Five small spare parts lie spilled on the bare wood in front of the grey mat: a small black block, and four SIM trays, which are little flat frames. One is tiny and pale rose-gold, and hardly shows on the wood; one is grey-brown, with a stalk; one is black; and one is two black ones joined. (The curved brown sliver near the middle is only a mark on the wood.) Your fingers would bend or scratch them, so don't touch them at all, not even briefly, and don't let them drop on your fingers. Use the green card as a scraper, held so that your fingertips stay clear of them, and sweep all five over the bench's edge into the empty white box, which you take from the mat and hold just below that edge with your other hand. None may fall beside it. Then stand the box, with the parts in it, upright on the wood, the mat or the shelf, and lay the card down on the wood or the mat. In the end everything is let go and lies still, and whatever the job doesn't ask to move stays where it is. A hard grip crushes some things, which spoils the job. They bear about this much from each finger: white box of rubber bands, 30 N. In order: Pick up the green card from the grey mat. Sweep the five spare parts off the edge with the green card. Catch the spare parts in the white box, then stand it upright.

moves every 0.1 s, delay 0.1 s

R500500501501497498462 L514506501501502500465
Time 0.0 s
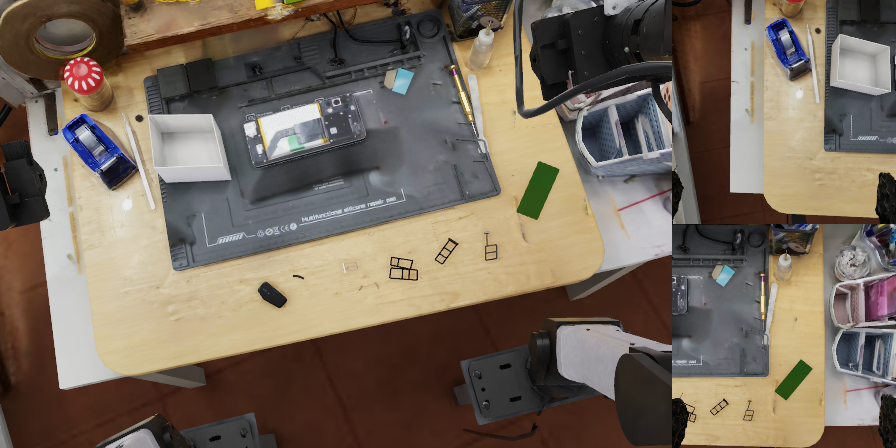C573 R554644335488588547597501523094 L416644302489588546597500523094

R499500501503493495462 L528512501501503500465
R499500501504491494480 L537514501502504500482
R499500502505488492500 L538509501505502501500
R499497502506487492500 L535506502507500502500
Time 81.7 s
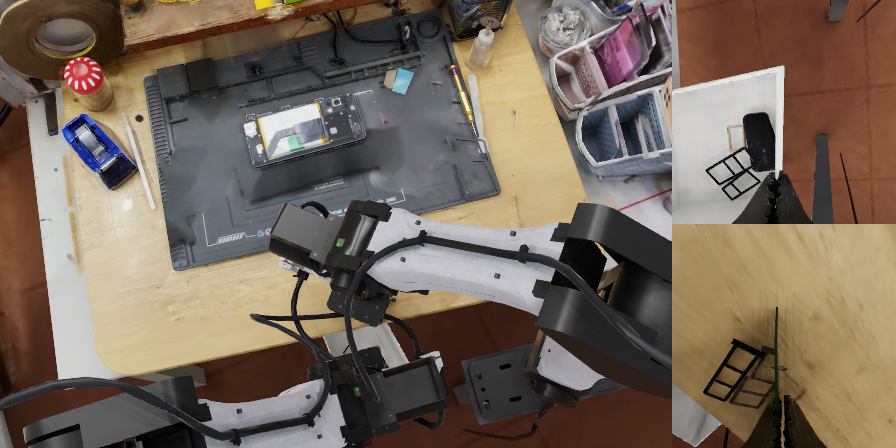C573 R504717291502600505537495593004 L506731265515596522526517405003

R493503488495495501500
R494503489495496501500
R494502489495497501500
R500500500500500500500
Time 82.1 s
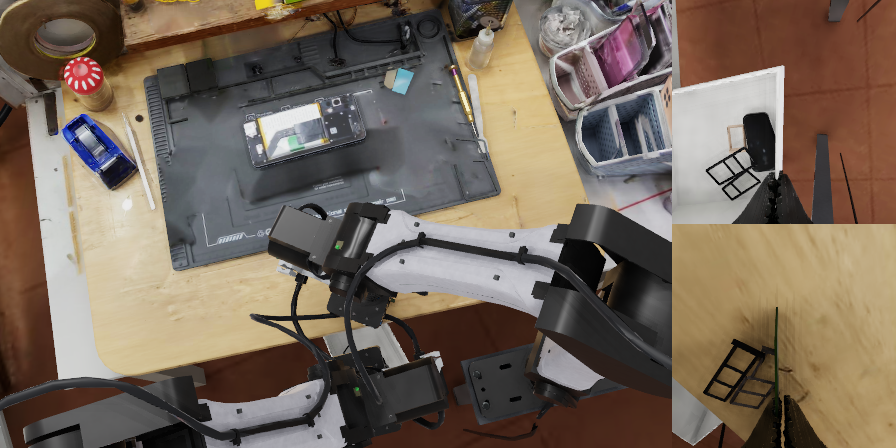C573 R504717291502600505534495594004 L506731265515596522526517405003

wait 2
R499500498
R499500497
R499500498
R499500498
R499500498
R499500498
R499500498
hold
R499500494496494501500
R498500490493488501500
R498500485493483501500
R498500481494481501500
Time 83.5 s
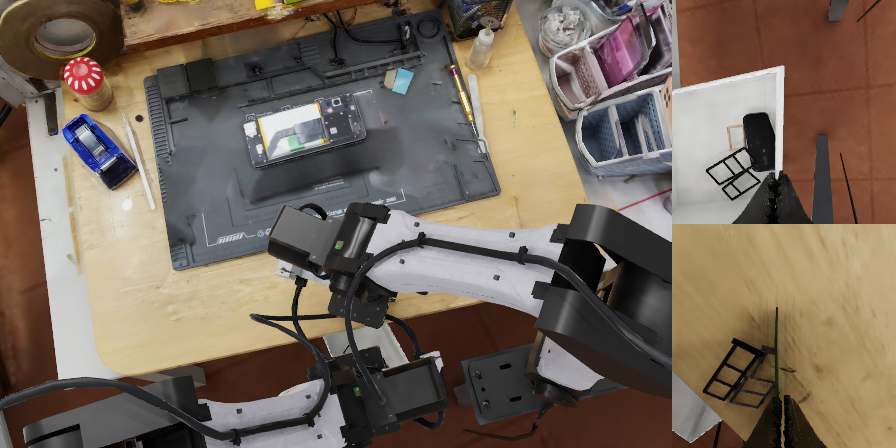C573 R504717290501600504529496596004 L506731265515596522526517405003

R499500478493481501500
R501500475491482501500
R503500473488487501500
R505500469486492501500
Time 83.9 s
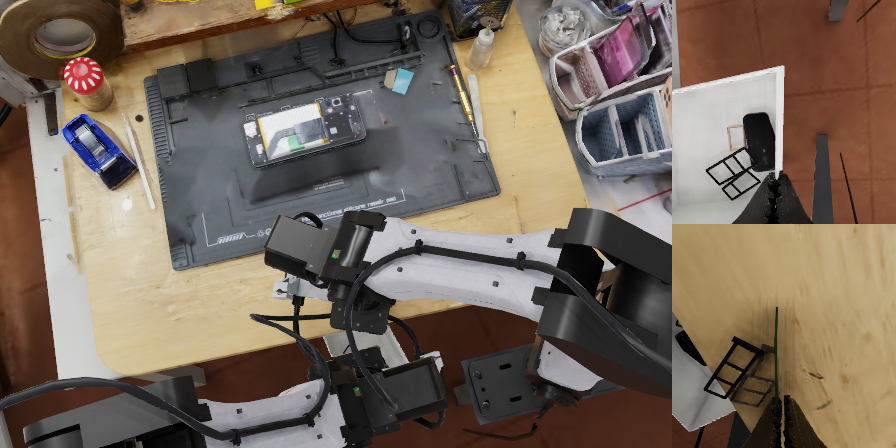C573 R503717287500600501513499599004 L506731265515596522526517405003

R506500465484495500500
R506500462483497500500
R507500468485498499500
R508500474488499498500
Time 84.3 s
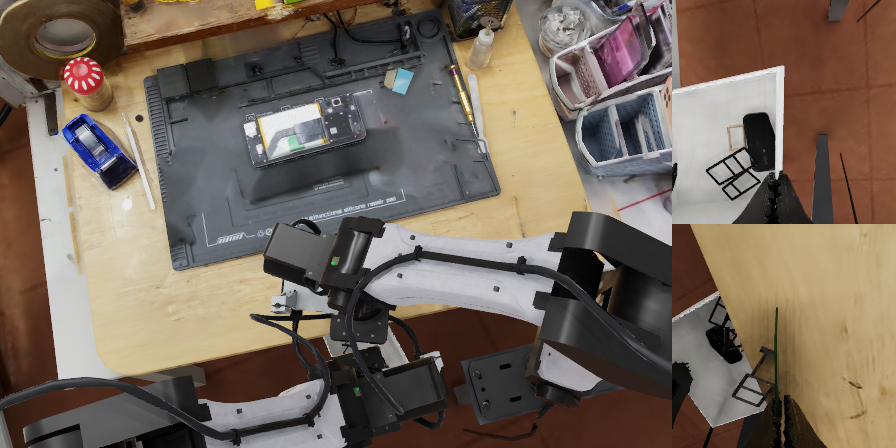C573 R501717281498600492508508599005 L506731265515596522526517405003

R509491483490500498500
R509481490492500497500
R514476501497499497500
R515472511502498499500
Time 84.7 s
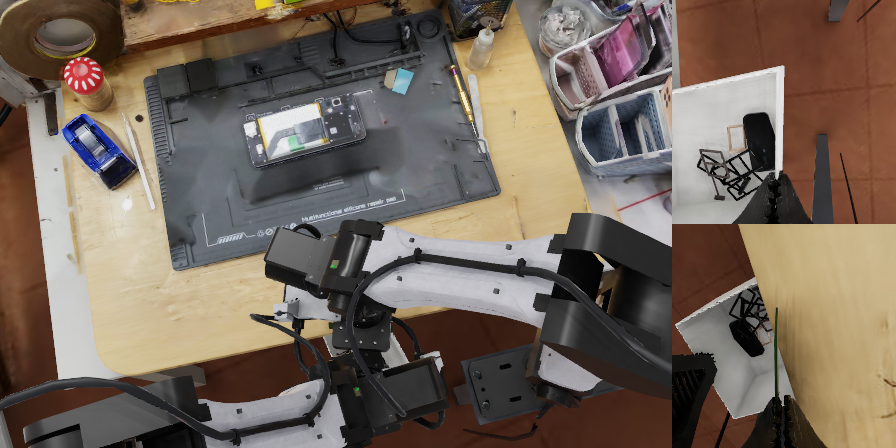C573 R503716279501599487507513599005 L506731265515596522526517405003

R521474523508498501500
R527477531513497501500
R525484527512497500500
R531489527513496497500 L501497490499502500500
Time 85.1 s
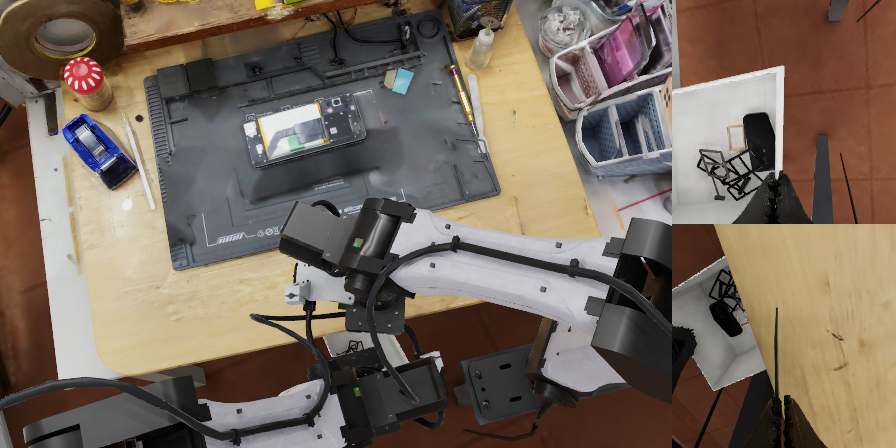C573 R507710285496600495507505600004 L506731265515596522526517405003

R535492529514495496500 L501494479
R532493525513496496500 L500494479
R529491525513496497500 L492482480497501500500
R526492524514496497500 L481472485495498502500
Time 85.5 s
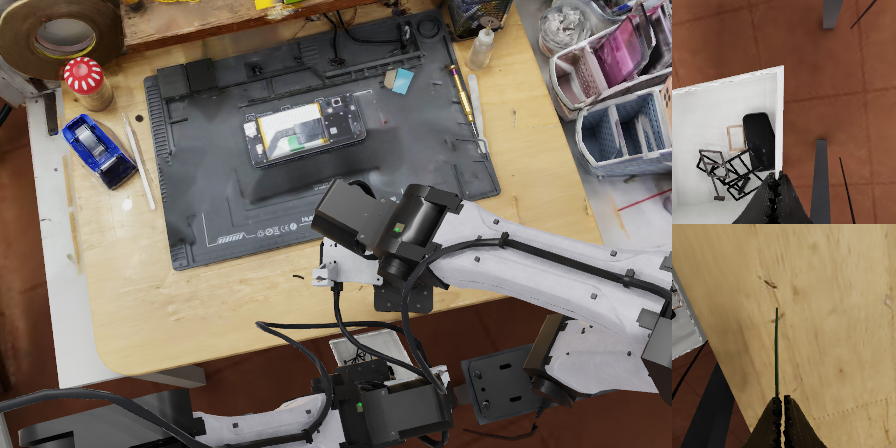C573 R515708294498600508504492600004 L508729261519596522523517404003

R526493525514497498500 L475468485493498502500
R521494520514498498500 L472466484492499503500
R514495517515498500500 L470467483490499505500
R510496514515499500500 L469464482489500505500
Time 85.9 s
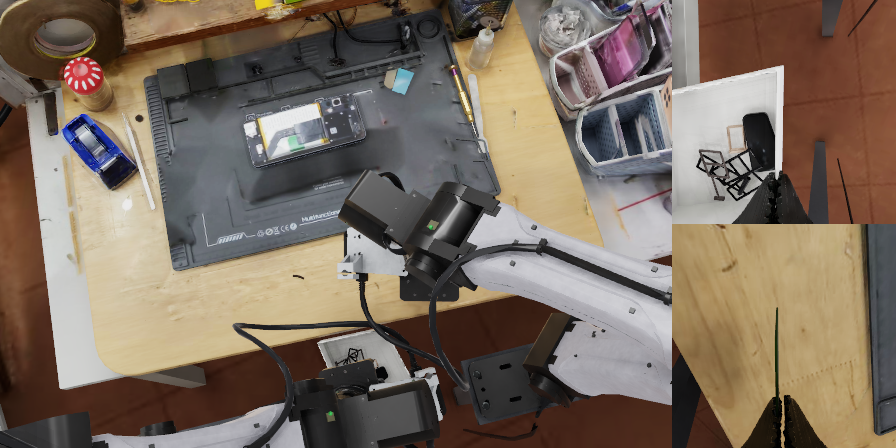C573 R523707299501598519501481598004 L503717260521595522525517405003

R506496511512500501500 L477473484490500504500
R505496511514501501500 L474474487489500504500
R504498510516501502500 L470474489488501504500
R505499509516502502500 L470472491488502504500
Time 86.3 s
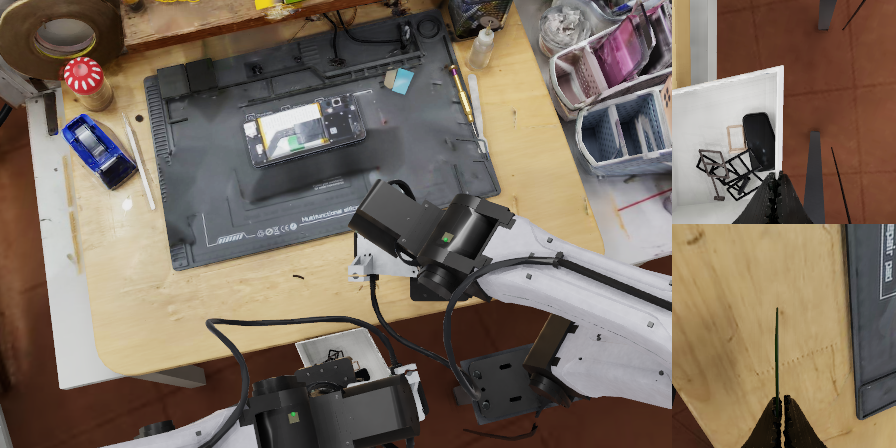C573 R525708300503596529499471596004 L497708260520596519528513405003

R505499509516505503500 L470478500489503502500
R504499510517506504500 L467488507489505503500
R505500509518506504500 L464495513490505503500
R504500509518507504500 L466496513490508501500
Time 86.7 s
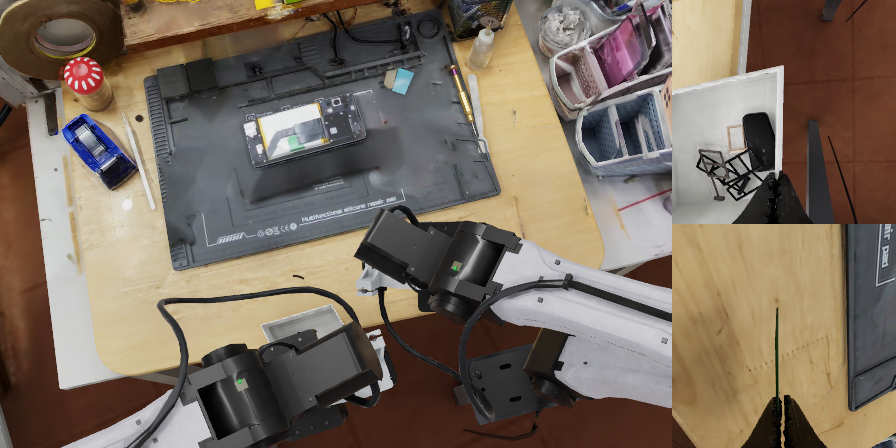C573 R528711301505591540498460592004 L487702268517597517533510406003

R503499509518507505500 L470496513490510499500
R502499509518507505500 L473496514490511498500
R501497509515507506500 L486495505492512497500
R499496509514507506500 L491496504492512496500
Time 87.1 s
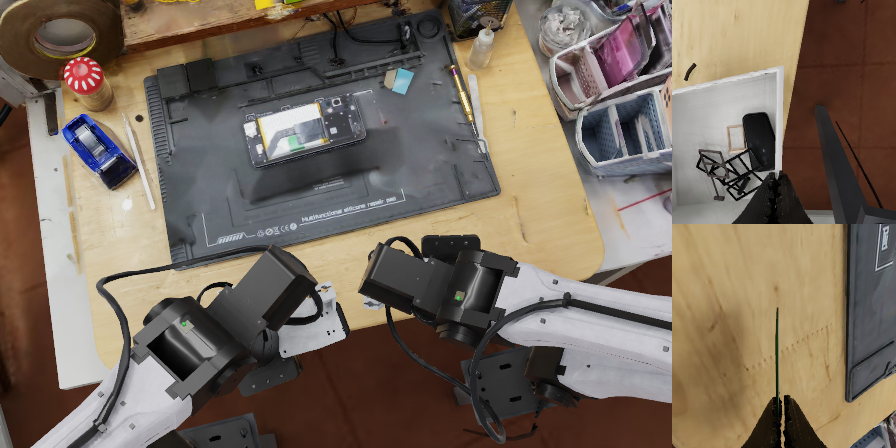C573 R530713301507586551498449586004 L475702278515598514535508407003

R498496509513506507500 L494497503492511495500
R499497508512505506500 L491498506491508495500
R500498507510505505500 L494498504492508495500
R499497507509505505500 L498497501493508495500
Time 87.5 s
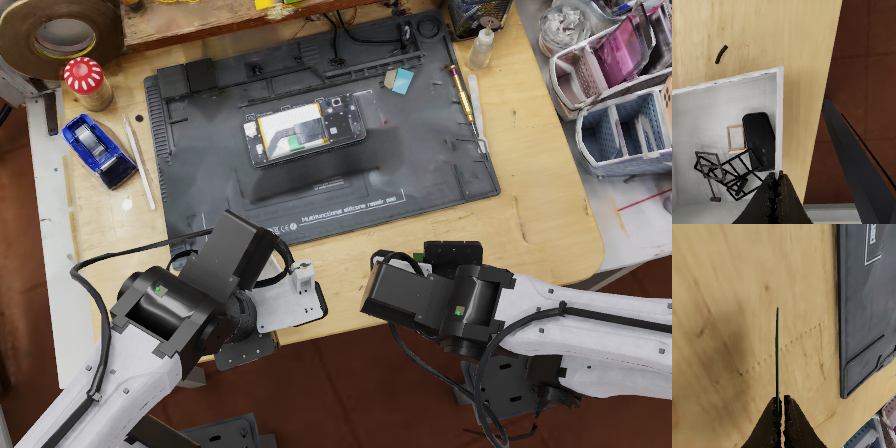C573 R530714301506582557500443582004 L471702282515598512531507405003

R498496506508505504500 L503497497493507494500
R499499506507504503500 L506500494493506494500
R500501505505504503500 L508503492493505494500
R500503505505503503500 L508505492494504494500
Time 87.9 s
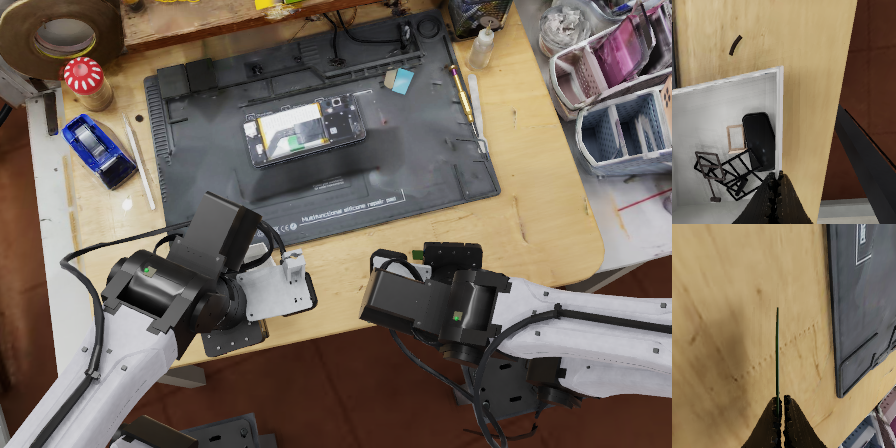C573 R530714302506580560502440580004 L468703284515598510528505404003

R500503504504503503500 L508507493494503494500
R500503504504503503500 L507509493494503494500
R499502504504503503500 L507511493494503494500
R499501504504503503500 L508509492495503494500
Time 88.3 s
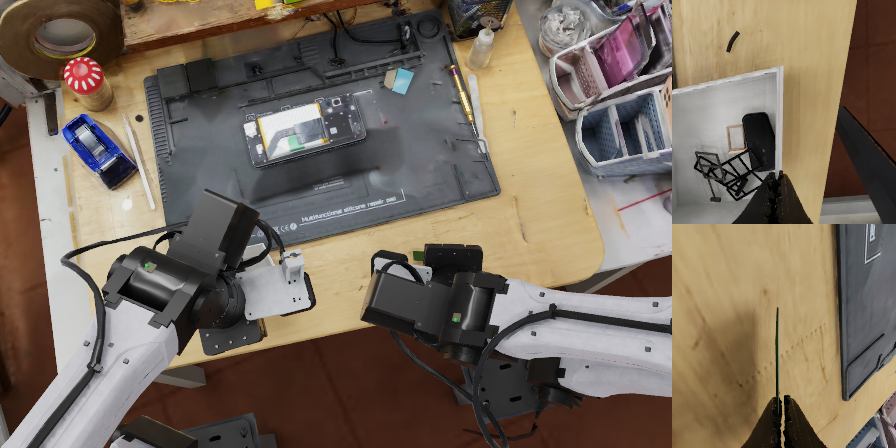C573 R530716302506580560503440580004 L468704284514599509527504404003

R499499504504503503500 L510506492495503493500
R499498504504503503500 L510504493495502493500
R499498504504503503500 L510504493495502493500
R500498504504502502500 L510504492495502494500
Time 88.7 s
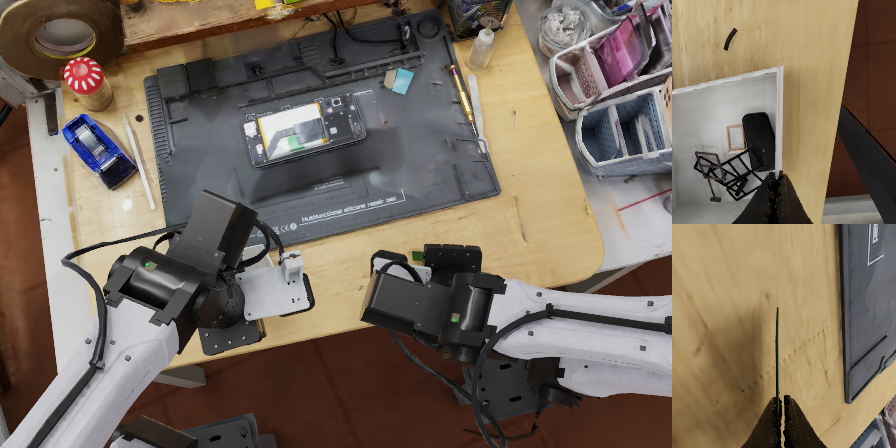C573 R530716302506580560503440580004 L467705284514599508527504404003

R500498504504502502500 L510504492495502494500
R501498504504502502500 L510504491495502494500
R501497504504502502500 L510504492495502494500
R501497504504502502500 L510504491495502494500
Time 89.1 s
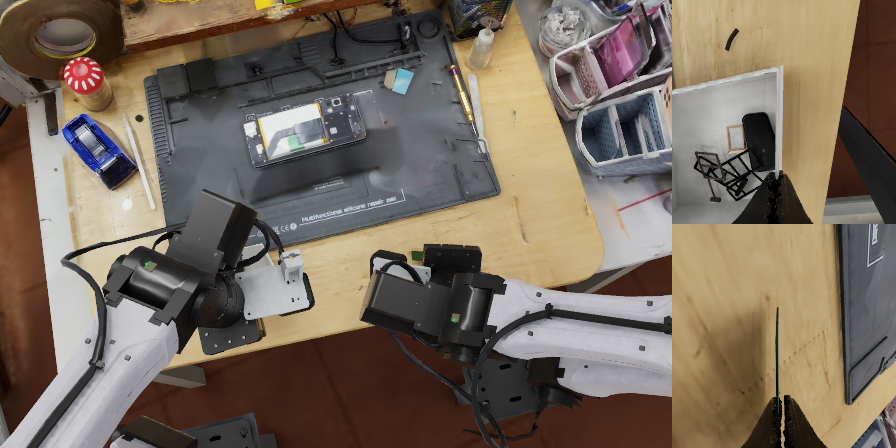C573 R530717302506580560504439580004 L467705285514599509527504404003

R500497504504502502500 L510504491495502494500
R500497504504502502500 L510504491495502494500
R500497504504502502500 L510504491495502494500
R500497504504502502500 L510504491495502494500
R500497504504502502500 L509503492495502494500
R500497503503502502500 L507502495496502495500
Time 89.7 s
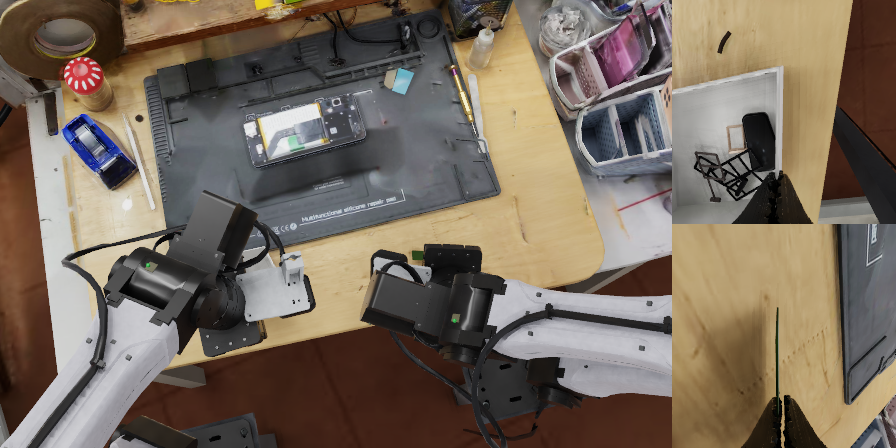C573 R530716302506579561504438579004 L469705283517598506526501403003

R500498502502502502500 L505501496498501497500
R500498501 L503500497
L502500498
L502499498
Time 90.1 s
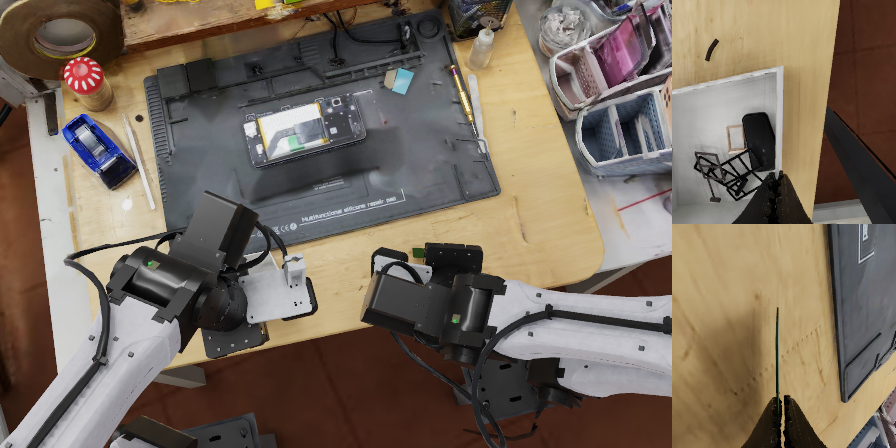C573 R530716303506578562505437578004 L469706283518598505525500403003

L502499499
L502499498
L503499499
L503499499
L502499499
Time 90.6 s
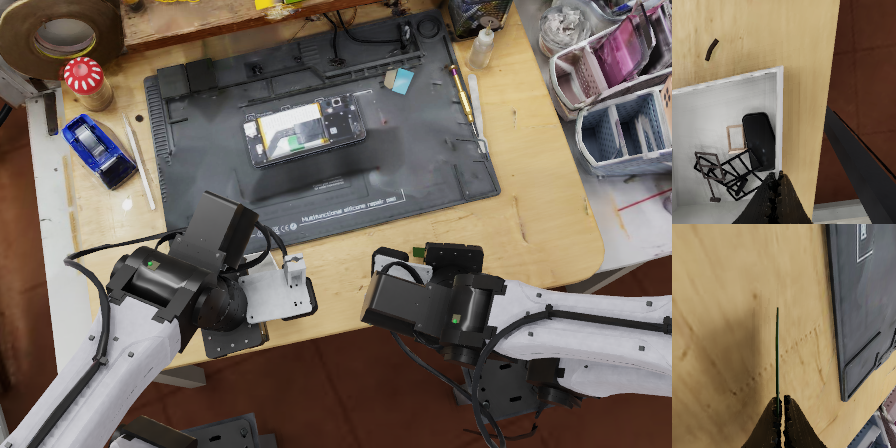C573 R530716303506578563506437578004 L469706283518598504525500403003

L502499499
L502499499
L502499498
L503499499
R500503500 L503502498
R500506500 L502505499
R500508500 L502508499
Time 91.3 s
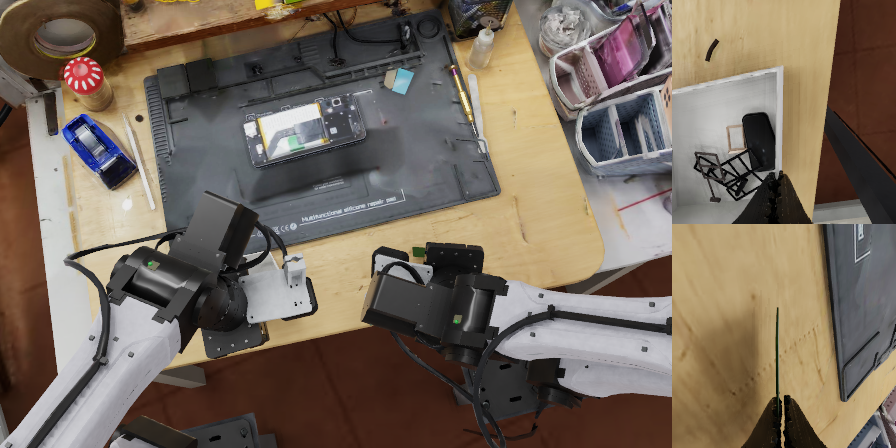C573 R530716303506578563506437577004 L469706283518598505525500403003

R498509500 L502508499
R498507501 L503508500
R498505501 L503508500
R498503501 L503508500
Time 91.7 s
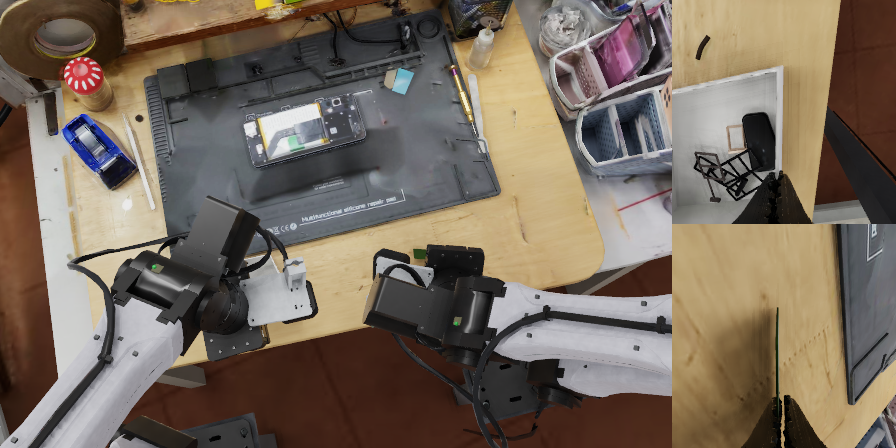C573 R530718303505578563507437577004 L469709282518598504525499403003

R499503500 L503509500
R500500500500500500500 L500500500500500500500
hold
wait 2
R500500500500500500514 L500499500500500500530
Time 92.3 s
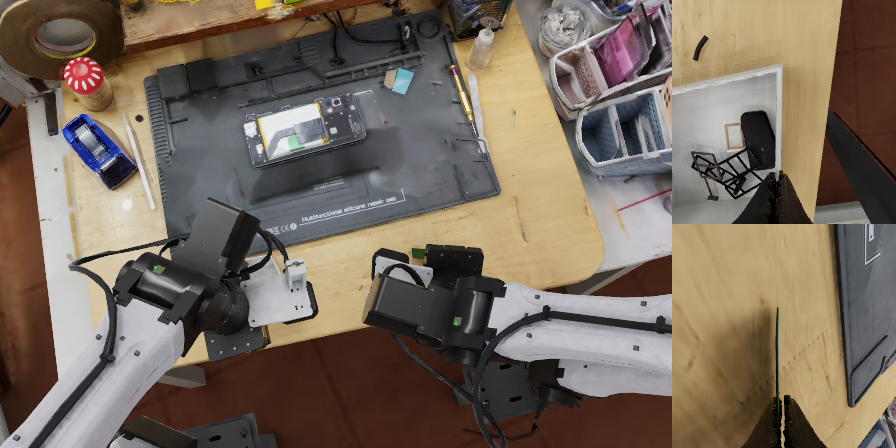C573 R530718303505577563507437577004 L469709282519598504525500403002

R500500500500500500513 L500499500500500500530
R500500500500500500509 L500499500500500500517
hold
hold
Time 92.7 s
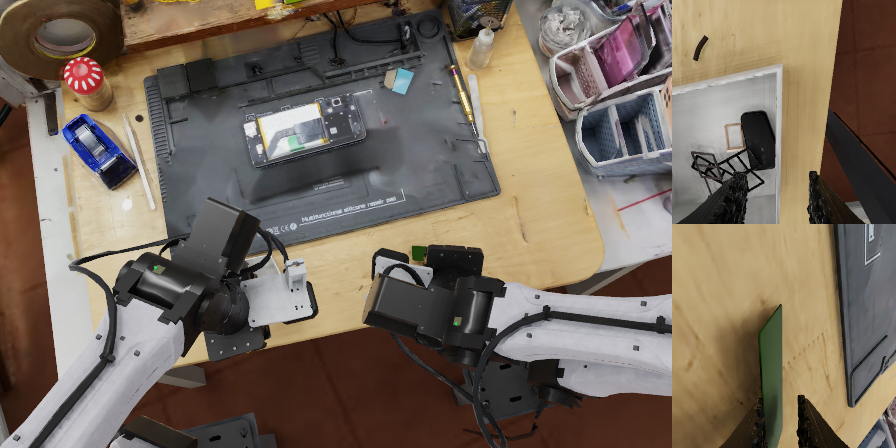C573 R530718303505577563507437577017 L469709282519598504525500403032

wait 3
R500500494 L500491500
R500499487 L500483500
R500497481 L500473501
R504495480 L498465499
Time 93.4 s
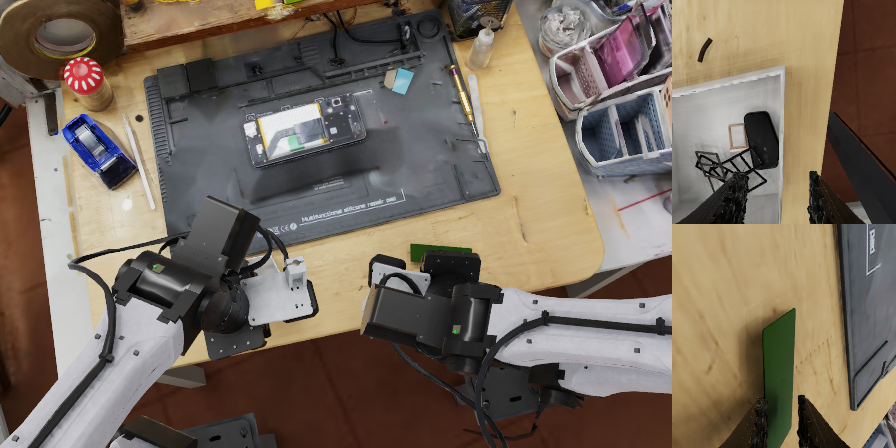C573 R528718300501577564506436577017 L470707284519598506525501403032

R505477485493503498500 L493459494
R504460489487504498500 L487457489
R502442490480503500500 L481451486496500501500
R506437487475501497500 L478447483495501501500
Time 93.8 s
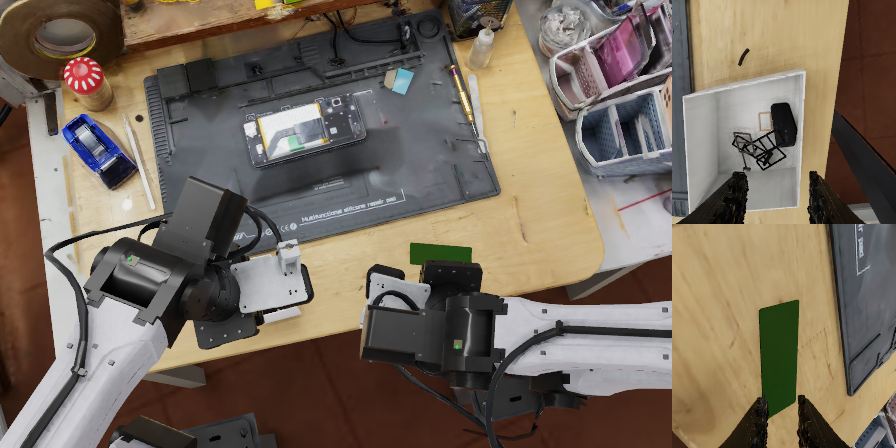C573 R526707297498580559513441580017 L468694286519598509527504404032

R513461486478497492500 L484462482495502501500
R515485484483495489500 L491479481494502500500
R516504484487494489500 L496494480493502500500
R510504488490495492500 L497496485495501500500
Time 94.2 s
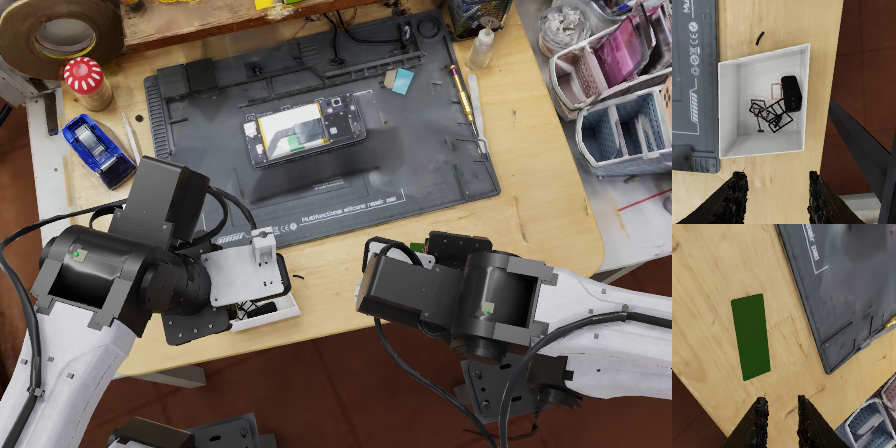C573 R527696296500587550514451586017 L464685285519598509526504404032

R505502491493496495500 L498496490497501499500
R503500493494497497500 L499495492
R502500494494497497500 L499495493
R501500494494497498500 L500495492
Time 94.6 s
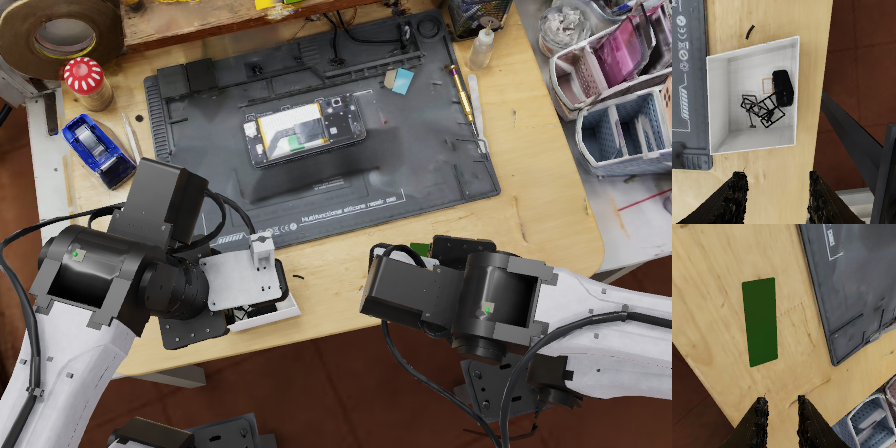C573 R528697295502588547511453588017 L464685283518598507525502403032

R501500494494498498500 L499495493
R501500494495498498500 L499495493
R501500494495498498500 L499495493
R501500494495498498500 L500495493
R501500494495498498500 L500495493
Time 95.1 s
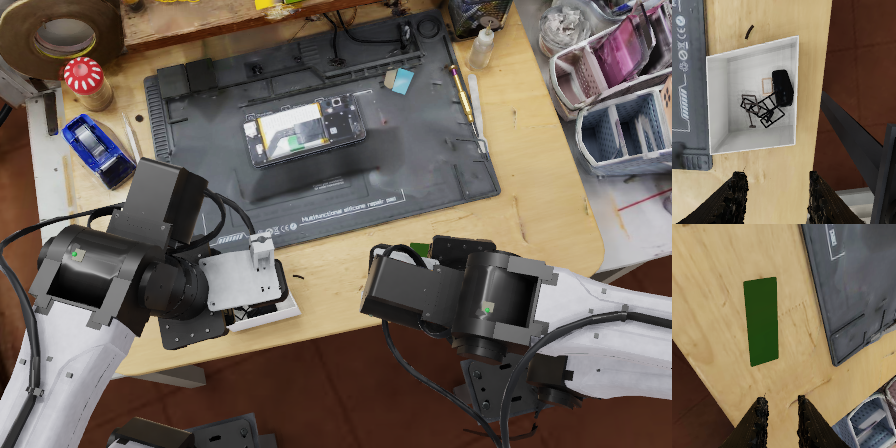C573 R528697295502588547510453588017 L463685283518598506525501403032

R501500494495498498500 L500495494
R501500494495498498500 L500495495
R501500494495498498500 L500495496
R501500494495498498500 L500496497
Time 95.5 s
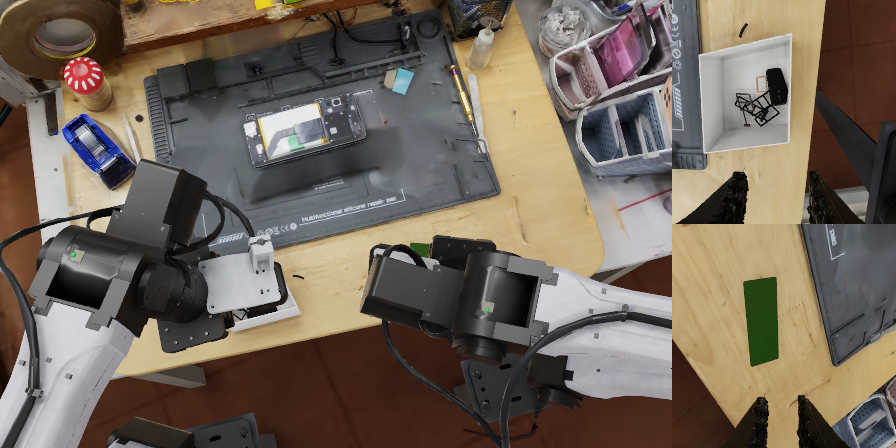C573 R529697295502589546510454588017 L463685282519598505525500403032

R500499495495498498500 L500496498
R499498497497498499500 L500497498
R498498499 L500497498
L500497499
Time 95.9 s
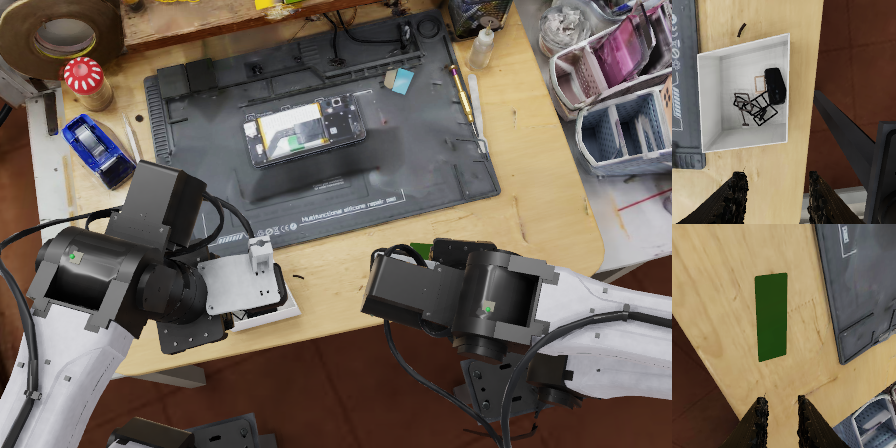C573 R529697293502590544508456590017 L463685282519598505525500403032

R498499500 L500497499
R498499500 L500497499
R499499500 L500497499
R499499500 L500497499
R499499500 L500497499
R498499500 L500498499
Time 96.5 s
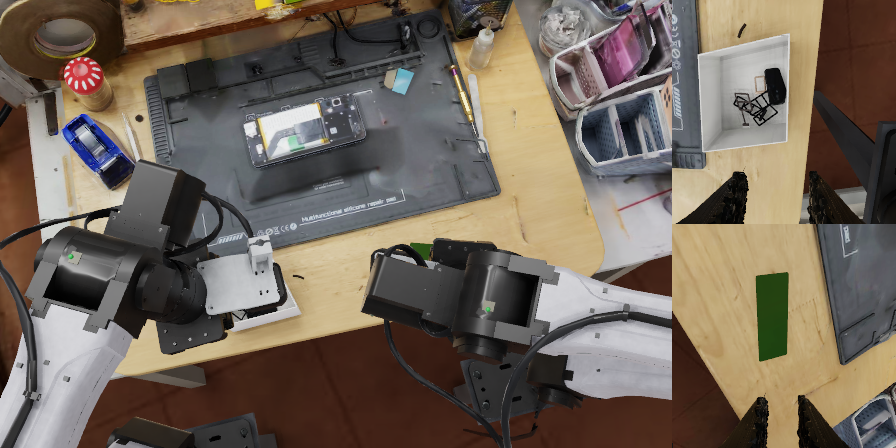C573 R529697293502590544508456590017 L463684282519598505525500403032

R498499500
R498498500
R498498500
R498498500
R498499501
R498499501
hold
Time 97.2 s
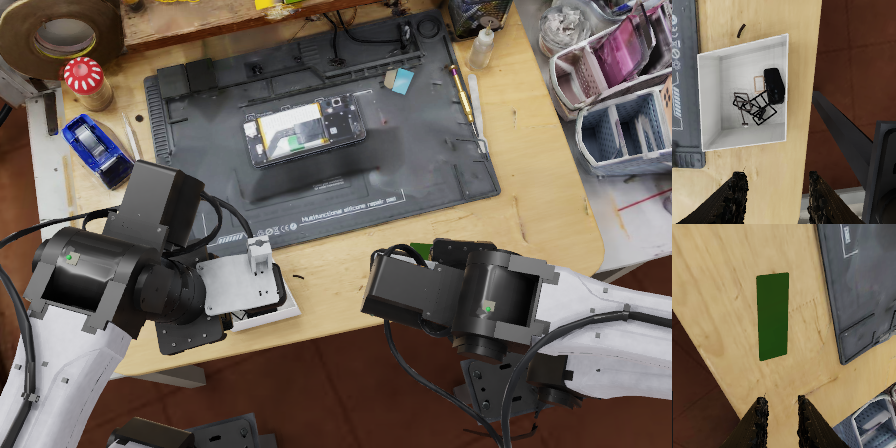C573 R529697293502590543508457590017 L463684282519598505525500403032

hold
hold
hold
hold
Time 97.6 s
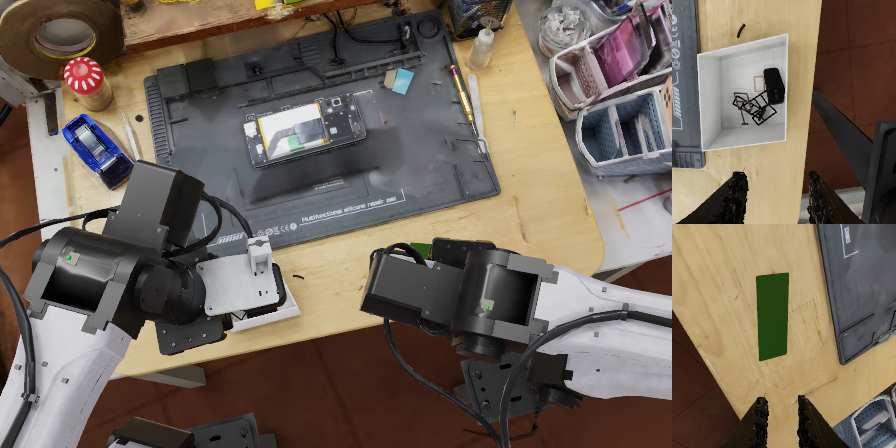C573 R529697293503590543508457590017 L463684282519598505525500403032

hold
hold
hold
hold
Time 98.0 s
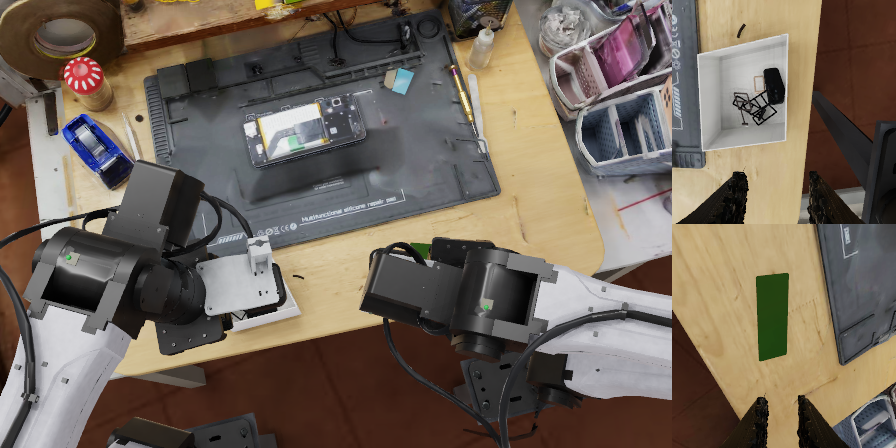C573 R529697293503590543508457590017 L463684282519598505525500403032

done
